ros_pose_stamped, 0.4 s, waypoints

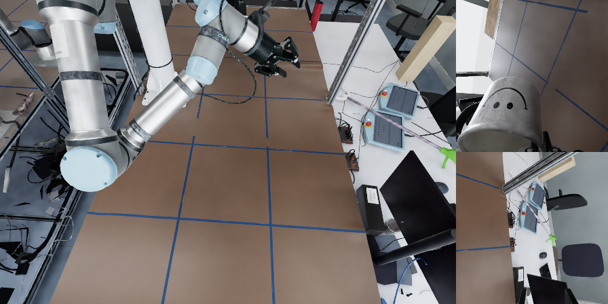R 580 -494 552, 78 16 -60, 62 -14 77, 49. L 432 -58 450, 37 -65 -66, -31 59 -75, 10. Camera 417 -1131 1001, -2 57 -82, 100 6 1
right_pose: {position: {x: 0.5804, y: -0.4937, z: 0.5519}, orientation: {x: 0.653, y: 0.612, z: 0.380, w: 0.235}}
right_gripper: {position: 0.0492}
left_pose: {position: {x: 0.4317, y: -0.0583, z: 0.4496}, orientation: {x: -0.224, y: 0.884, z: -0.395, w: 0.109}}
left_gripper: {position: 0.0105}

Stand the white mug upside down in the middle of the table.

right_pose: {position: {x: 0.6131, y: -0.4133, z: 0.5551}, orientation: {x: 0.484, y: 0.707, z: 0.445, w: 0.258}}
right_gripper: {position: 0.0496}
left_pose: {position: {x: 0.4323, y: -0.0595, z: 0.4521}, orientation: {x: -0.221, y: 0.884, z: -0.398, w: 0.109}}
left_gripper: {position: 0.0002}
